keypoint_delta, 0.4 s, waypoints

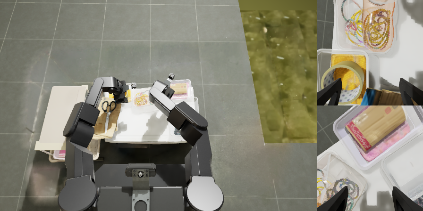R 57 1179 561, 20 95 24, 84 -4 -54, 58. L -175 1178 546, 31 95 7, 16 2 -99, 76. Camera 1311, 1 92 38, 100 -1 0

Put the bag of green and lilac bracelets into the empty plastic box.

R467516516464491532494516474 L497491501507500499505497508
